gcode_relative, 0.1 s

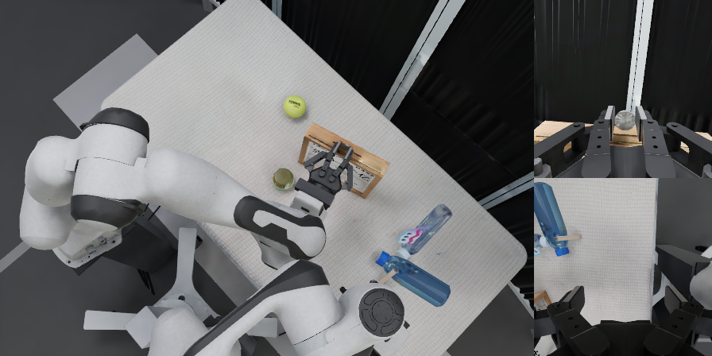R 302 -380 344, 2 1 -100, -100 0 -2, 85. L 572 -115 246, 96 29 0, 28 -95 9, 23. Camera 175 -276 1430, 18 19 -97, 73 -68 0

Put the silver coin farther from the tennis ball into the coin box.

T2 G91 G1 X-0.1 Y-0.5 Z0.1 A0.0 B0.0 C0.0 S0.3
